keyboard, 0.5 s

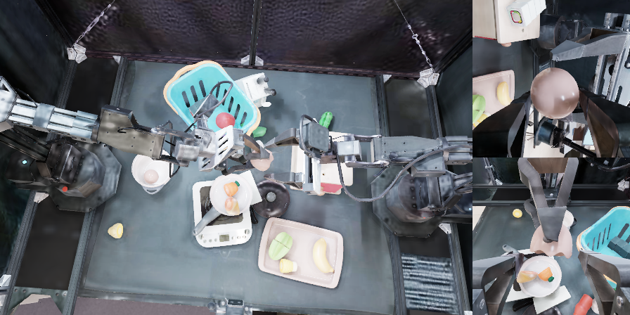R 82 653 229, -89 44 7, 8 -1 100, 61. L 59 646 227, 88 47 7, 47 -88 5, 46. Camera 923, 2 94 34, 100 -2 0

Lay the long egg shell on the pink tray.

R> a9 f3 L> r1 x46
